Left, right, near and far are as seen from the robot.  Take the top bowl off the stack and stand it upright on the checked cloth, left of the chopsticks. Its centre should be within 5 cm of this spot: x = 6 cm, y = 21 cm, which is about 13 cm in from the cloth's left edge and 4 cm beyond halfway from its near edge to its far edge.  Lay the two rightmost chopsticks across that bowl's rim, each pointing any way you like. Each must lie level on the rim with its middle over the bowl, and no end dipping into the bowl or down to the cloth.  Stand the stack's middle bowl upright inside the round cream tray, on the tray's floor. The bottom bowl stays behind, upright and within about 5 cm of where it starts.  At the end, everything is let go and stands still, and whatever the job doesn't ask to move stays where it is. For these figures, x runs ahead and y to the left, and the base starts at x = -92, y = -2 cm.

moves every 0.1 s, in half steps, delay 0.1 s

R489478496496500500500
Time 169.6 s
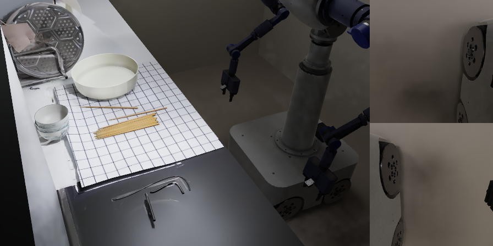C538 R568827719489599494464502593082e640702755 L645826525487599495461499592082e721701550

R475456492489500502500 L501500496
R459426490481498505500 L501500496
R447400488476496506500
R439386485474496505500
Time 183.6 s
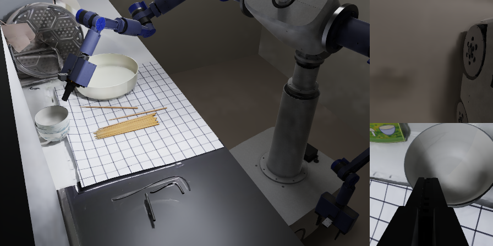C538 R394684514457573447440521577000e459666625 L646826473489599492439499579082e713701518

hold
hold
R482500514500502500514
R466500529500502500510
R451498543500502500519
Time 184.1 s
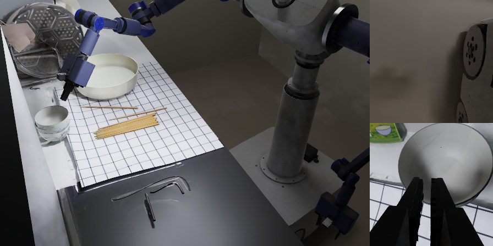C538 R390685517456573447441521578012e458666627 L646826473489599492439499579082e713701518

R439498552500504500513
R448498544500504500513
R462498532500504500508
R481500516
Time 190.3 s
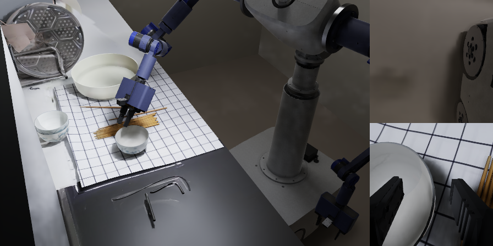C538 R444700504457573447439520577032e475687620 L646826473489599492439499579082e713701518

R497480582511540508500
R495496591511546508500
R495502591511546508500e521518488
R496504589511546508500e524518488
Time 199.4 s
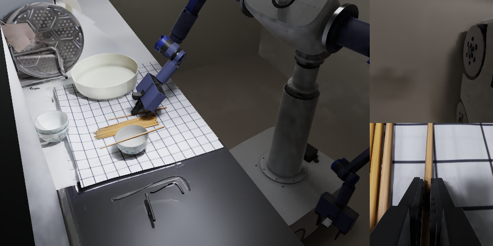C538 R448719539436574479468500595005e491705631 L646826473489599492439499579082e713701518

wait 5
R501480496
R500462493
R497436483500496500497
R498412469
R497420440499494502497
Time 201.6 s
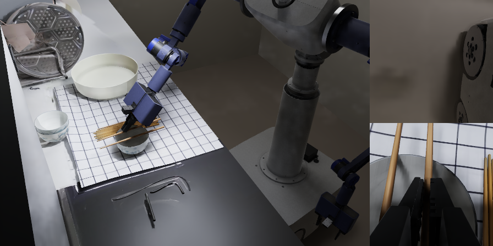C538 R447702492441575469452500588004e493685594 L646826473489599492439499579082e713701518

hold
R500504500
R500508500
R500510500
R500510500500500503497
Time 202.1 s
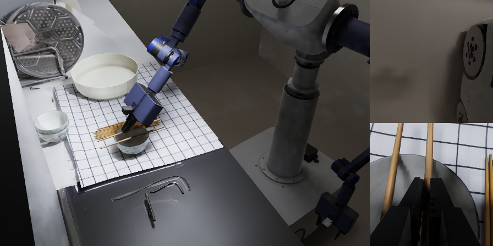C538 R447702492441574468452500588004e493685594 L646826473489599492439499579082e713701518

R500504500500500503514
R500500500500500500513
R500500500500500500508
hold
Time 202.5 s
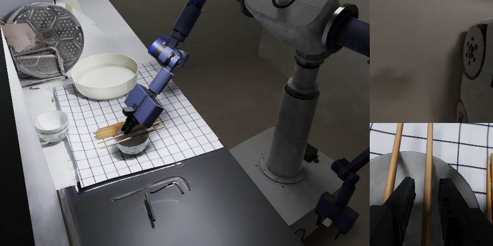C538 R447703492441574468452499588016e493685594 L646826473489599492439499579082e713701518

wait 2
R500476500
R500454500
R468448516497498498500
R439446532495498496500
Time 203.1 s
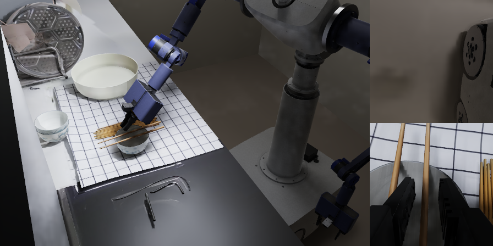C538 R446696492442574466451501587016e490684595 L647826473489599492439499579082e713701518

R412468545494498498505
R398490551492496497500
R391496556492496494500
R391496556492496494500e466506549
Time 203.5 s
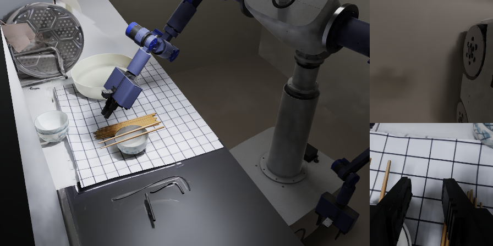C538 R425691503445574461448507585020e481683603 L647826473489599492439499579082e713701518

R391496556492496494505e469502545
R392498555492496494505
R391496556494496495505
R394494556492496494500
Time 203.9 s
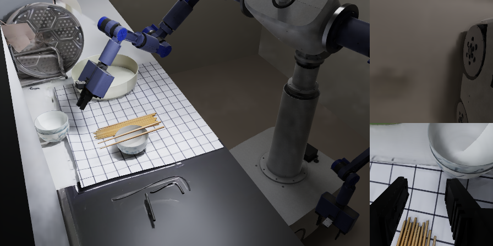C538 R402691514450574455445514583027e473682613 L647826473489599492439499579082e713701518

R398494554491496496500
R402496552492496497500
R427496538495498496500
R454496525497498498500
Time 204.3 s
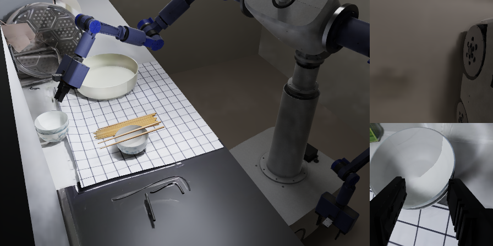C538 R381690525454573450444520580028e467678619 L647826473489599492439499579082e713701518

R479498512
R495500504e502500494
hold
hold
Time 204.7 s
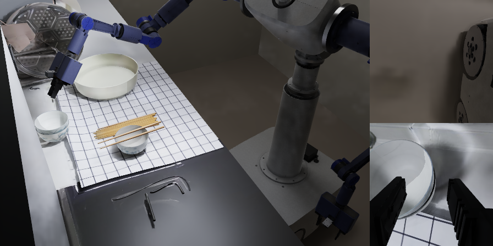C538 R378688526454572448443521580028e465676620 L646826473489599492439499579082e713701518

hold
hold
R488516489
R479532477
R474544471
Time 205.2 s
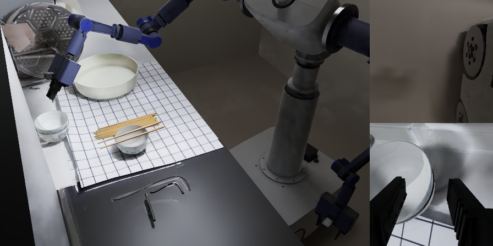C538 R376693524454573449443521580028e466675618 L646826473489599492439499579082e713701518

R472550467
R483542475
R493532485
R499528492
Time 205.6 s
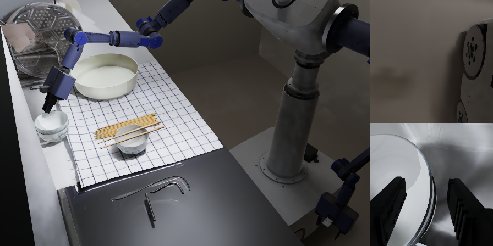C538 R372702519454573448443521580028e467674614 L646826473489599492439499579082e713701518

R502524494
R501514498501500498472
R500504500501500498472
R498500499500500500486
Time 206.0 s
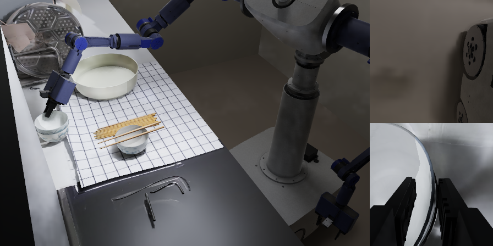C538 R372705518455573449443520580004e467674613 L646826473489599492439499579082e713701518

hold
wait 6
R502474501
R500448503
R501418506
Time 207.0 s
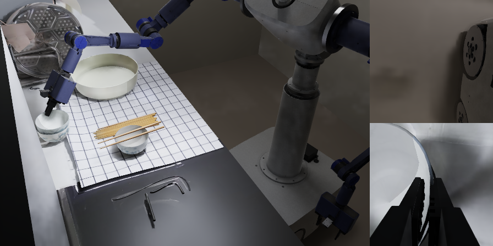C538 R373701518455574449442520579004e466672613 L646826473489599492439499579082e713701518

R502396507
R518414543497502500498
R533440579
R543474604500504500498
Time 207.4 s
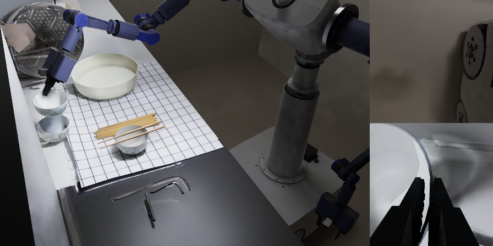C538 R377682526455573448443521579003e464673618 L647826473489599492439499579082e713701518

R549496616
R551504620502504501498
R551504620e520556587
R552504618500504500498e524550585
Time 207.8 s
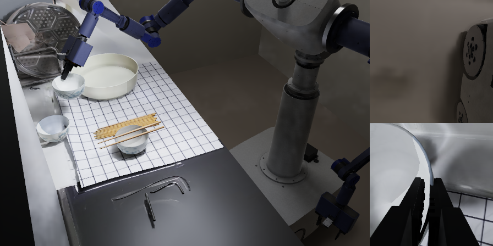C538 R389681551454573450445520581004e466684638 L647826473489599492439499579082e713701518

R550504617
R549506619
R551504620501504498498
R550506617
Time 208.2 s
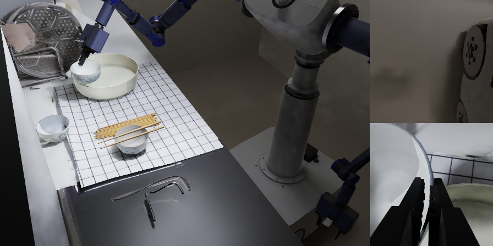C538 R400681577453573450447521582004e472693657 L647826473489599492439499579082e713701518

R550506614500504500498
R543528594
R534548572
R519560541
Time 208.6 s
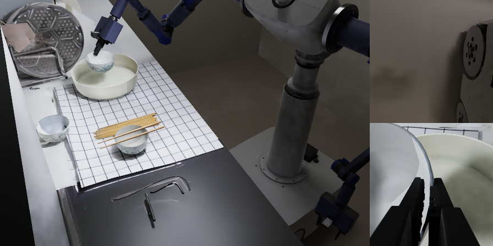C538 R409686598452573451448521583004e481699672 L646826473489599492439499579082e713701518

R507566515
R504558505
R502550504
R502526501
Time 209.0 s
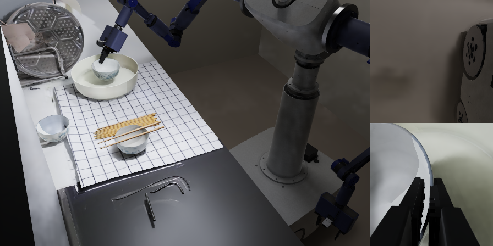C538 R409698600451573452448520583004e490705677 L646826473489599492439499579082e713701518

R502506501
hold
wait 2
R498506499500502500498
R498514499
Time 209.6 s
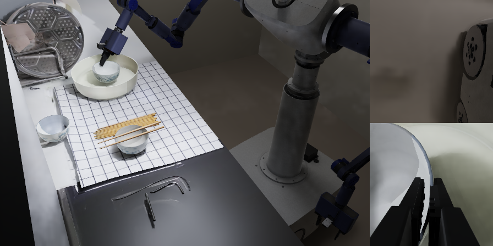C538 R409699601451573452449521583004e492706678 L646826473489599492439499579082e713701518

R498510499500502500530
R500502500500502500530
R500500500500500500520
hold
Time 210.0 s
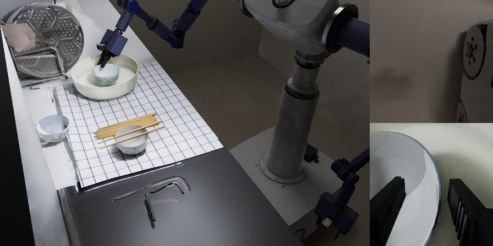C538 R409700600450573452450521584032e493707677 L646826473489599492439499579082e713701518

hold
hold
R502482501
R505462504
R515436511
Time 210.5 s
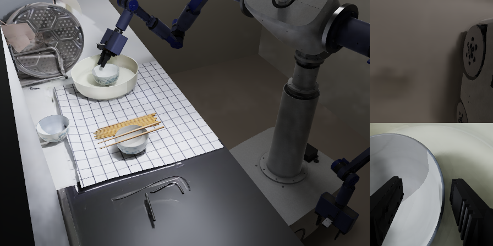C538 R410697600451573452450521584032e490705677 L646826473489599492439499579082e713701518

R521418518
R528416526
R535420530
R526442522
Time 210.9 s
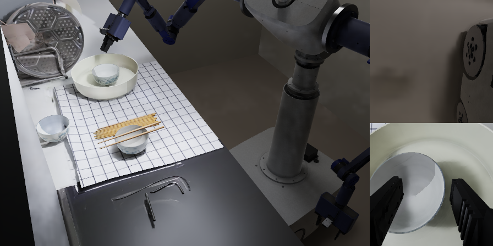C538 R416679606451573452450522584032e483700677 L646826473489599492439499579082e713701518

R517462515
R507482508
R500496503
hold
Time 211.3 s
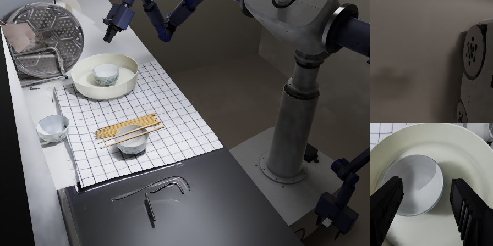C538 R418674607451572452450521584032e479697677 L646826473489599492439499579082e713701518

hold
hold
hold
hold
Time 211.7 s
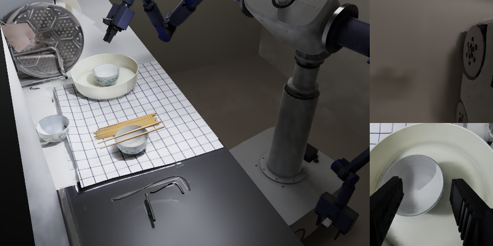C538 R418674607451572452450521584032e479697677 L646826473489599492439499579082e713701518

hold
hold
hold
hold
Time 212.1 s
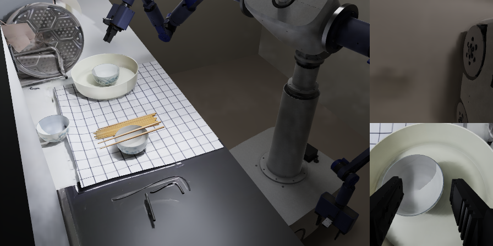C538 R418674607451572452450521584032e479697677 L646826473489599492439499579082e713701518

hold
hold
hold
hold
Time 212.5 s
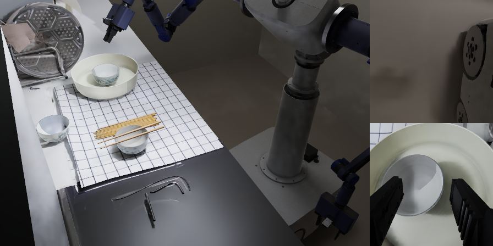C538 R418674607451572452450521584032e479697677 L646826473489599492439499579082e713701518

done
